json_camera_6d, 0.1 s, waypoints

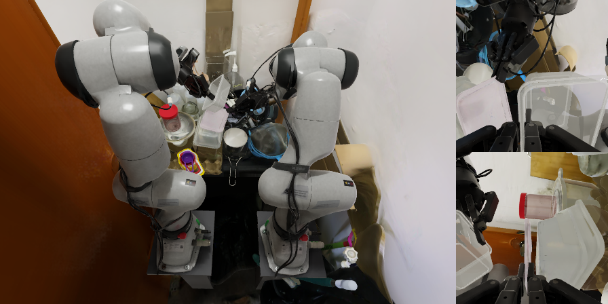R 5 -180 1028, -88 38 -27, -5 51 86, 7. L -68 -219 941, 78 59 22, 43 -23 -88, 7. Camera 959, -2 -60 -80
{"right": {"position": [0.005, -0.180, 1.028], "rotation": [-0.463, -0.776, 0.428, -0.051, 0.505, 0.861], "gripper": 0.007}, "left": {"position": [-0.068, -0.219, 0.941], "rotation": [0.462, -0.777, 0.428, 0.425, -0.229, -0.876], "gripper": 0.007}}

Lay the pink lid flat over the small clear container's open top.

{"right": {"position": [0.063, -0.201, 1.000], "rotation": [-0.468, -0.772, 0.430, -0.048, 0.508, 0.860], "gripper": 0.000}, "left": {"position": [-0.080, -0.217, 0.938], "rotation": [0.416, -0.748, 0.517, 0.619, -0.184, -0.764], "gripper": 0.000}}
